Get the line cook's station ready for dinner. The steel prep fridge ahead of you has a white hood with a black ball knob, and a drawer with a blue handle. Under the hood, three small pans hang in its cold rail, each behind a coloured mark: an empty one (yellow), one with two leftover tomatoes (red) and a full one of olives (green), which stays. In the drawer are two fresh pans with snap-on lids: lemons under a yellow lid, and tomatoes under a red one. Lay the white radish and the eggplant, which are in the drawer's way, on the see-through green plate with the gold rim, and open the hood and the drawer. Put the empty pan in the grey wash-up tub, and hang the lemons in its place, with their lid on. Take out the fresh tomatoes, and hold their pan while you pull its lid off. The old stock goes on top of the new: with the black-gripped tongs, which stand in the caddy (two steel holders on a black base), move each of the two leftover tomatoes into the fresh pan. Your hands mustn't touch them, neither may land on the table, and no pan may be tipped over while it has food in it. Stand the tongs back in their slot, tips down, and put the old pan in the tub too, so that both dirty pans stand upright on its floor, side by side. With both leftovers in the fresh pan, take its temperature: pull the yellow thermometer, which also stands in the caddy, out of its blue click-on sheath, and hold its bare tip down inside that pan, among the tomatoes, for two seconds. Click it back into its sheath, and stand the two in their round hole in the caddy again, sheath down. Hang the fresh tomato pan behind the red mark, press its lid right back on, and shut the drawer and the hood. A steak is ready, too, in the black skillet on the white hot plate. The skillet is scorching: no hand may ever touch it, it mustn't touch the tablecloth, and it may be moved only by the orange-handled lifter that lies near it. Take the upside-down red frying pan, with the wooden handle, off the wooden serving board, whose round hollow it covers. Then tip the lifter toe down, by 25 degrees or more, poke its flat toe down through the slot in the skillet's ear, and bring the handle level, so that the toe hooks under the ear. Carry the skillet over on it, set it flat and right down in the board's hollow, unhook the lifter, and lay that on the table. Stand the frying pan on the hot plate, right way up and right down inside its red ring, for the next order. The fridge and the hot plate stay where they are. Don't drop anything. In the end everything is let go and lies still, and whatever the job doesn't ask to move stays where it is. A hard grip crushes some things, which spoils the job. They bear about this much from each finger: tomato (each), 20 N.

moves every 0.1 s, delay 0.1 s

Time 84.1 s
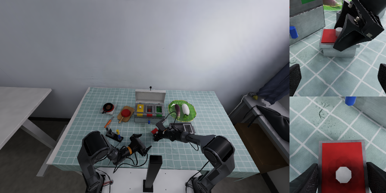C546 R526709353466583545577497564060 L508702335572535559562504422100

hold
hold
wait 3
R500500500500500500514
R500500500500500500514
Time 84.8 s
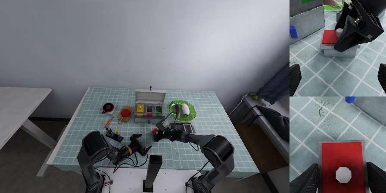C546 R526709353466583545577497564064 L508702335572535559562504422100

R500485500500500500509
R500471498
R500473499
R501482499496507500494
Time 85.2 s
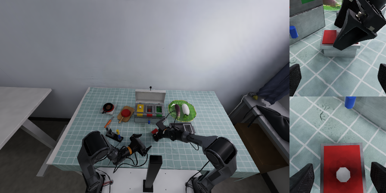C546 R525704353466582545578497563073 L508702335572536559562504422100

R502492499492514501494
R502495498489519502487
R502494499489521502487
R503495499489521502487
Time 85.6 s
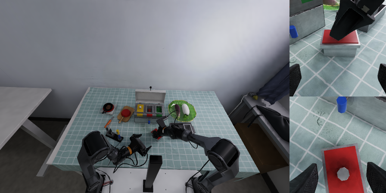C546 R525701353471586543588505548057 L508702335572536559562504422100

R504497499489522502487
R504499499488522501487
R504500499488522501491
R505500498488521500500
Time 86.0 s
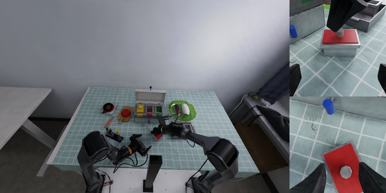C546 R525699354478589540596514524039 L508702335572536559562504422100

R505500498488521500500
R505500499488522500500
R506499499487522501500
R505499498487522501500 L508504507
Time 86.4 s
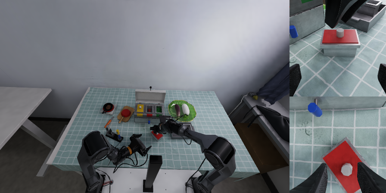C546 R526698354484593534599517500039 L508702335572536559562504422100

R505500497487522501500 L516507513
R506500498487523501500 L524511519
R506500498487524501500 L526512521
R507499498487524501500 L526513520
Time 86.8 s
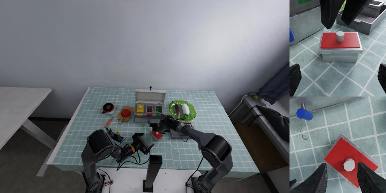C546 R525697354487596526595519475039 L514705339572535559562504422100

R507499498487524501500 L526513520
R507499498487523501500 L526514520500501500500
R506499497487522501500 L523513518
R506500497490517500500 L517510513
